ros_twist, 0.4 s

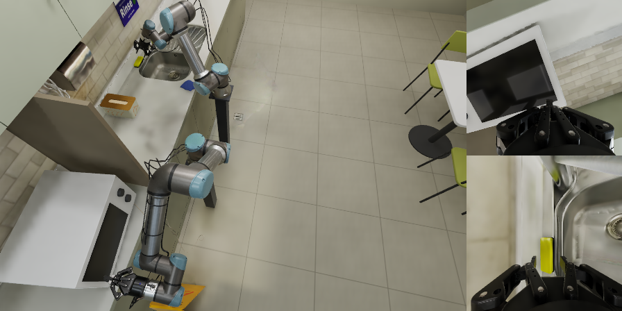R 714 -497 82, 53 1 -85, -85 -1 -53, 58. L 163 1027 219, 99 -1 11, -3 93 36, 1. Camera -353 928 1293, 10 -47 -87, -98 -21 0

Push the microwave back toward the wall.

right_twist: {linear: {x: 0.000, y: 0.000, z: 0.000}, angular: {x: 0.00, y: 0.00, z: 0.00}}
right_gripper: {position: 0.058}
left_twist: {linear: {x: 0.017, y: 0.031, z: 0.055}, angular: {x: -0.46, y: -0.74, z: 0.00}}
left_gripper: {position: 0.000}
